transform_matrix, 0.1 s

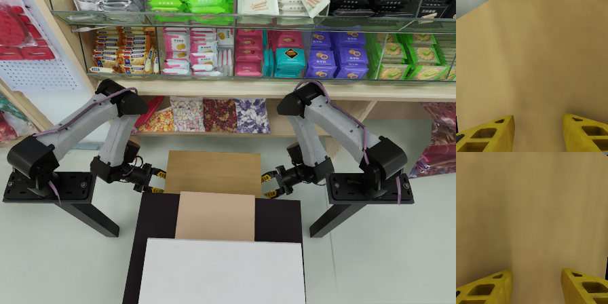R 112 -179 212, -15 80 -58, -89 -36 -26, 36. L 127 183 205, -7 -78 -62, 90 -32 29, 36. Camera -276 -25 1260, 45 -2 -89, 0 -100 2
right matrix: 0.421 -0.894 -0.153 0.112 -0.482 -0.363 0.797 -0.179 -0.769 -0.262 -0.584 0.212; gripper: 0.036
left matrix: 0.423 0.903 -0.075 0.127 0.538 -0.317 -0.781 0.183 -0.729 0.290 -0.620 0.205; gripper: 0.036

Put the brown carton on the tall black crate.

right matrix: 0.500 -0.860 -0.100 0.139 -0.453 -0.358 0.816 -0.161 -0.738 -0.363 -0.569 0.241; gripper: 0.037
left matrix: 0.515 0.856 -0.047 0.149 0.477 -0.332 -0.813 0.160 -0.712 0.396 -0.580 0.241; gripper: 0.037
